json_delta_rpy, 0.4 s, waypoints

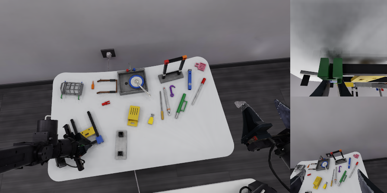R 225 -263 379, 95 11 -28, 3 -96 -28, 88. L 255 187 22, 14 -51 -85, 94 33 -5, 10. Camera 135 -7 743, 37 -5 -93, -13 -99 0

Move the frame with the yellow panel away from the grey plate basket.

{"right": {"position": {"x": 87.7, "y": 21.8, "z": -9.9}, "rotation": {"roll": 21.0, "pitch": 22.4, "yaw": -4.9}, "grip": 0.61}, "left": {"position": {"x": 1.3, "y": -0.4, "z": -6.0}, "rotation": {"roll": 0.0, "pitch": -0.5, "yaw": -0.2}, "grip": 0.00}}
